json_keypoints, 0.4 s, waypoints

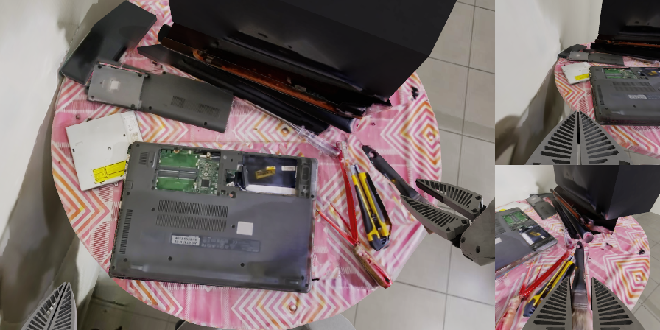R 493 -258 69, 60 43 -68, 59 -81 1, 35. L 385 340 86, 80 -12 -59, -15 -99 -1, 0. Base. Camera 382 107 770, 26 -10 -96, -10 -99 7
{"right": {"points": [421.4, -309.8, 150.3, 476.9, -235.9, 69.1, 509.4, -280.1, 69.5]}, "left": {"points": [289.2, 354.8, 156.6, 383.4, 330.4, 85.6, 386.5, 350.2, 85.7]}, "base": [0.0, 0.0, 0.000]}

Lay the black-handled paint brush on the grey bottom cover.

{"right": {"points": [421.4, -309.8, 152.0, 487.3, -250.0, 70.9, 499.1, -266.1, 71.0]}, "left": {"points": [289.2, 355.1, 156.6, 383.4, 330.4, 85.8, 386.6, 350.6, 86.0]}}
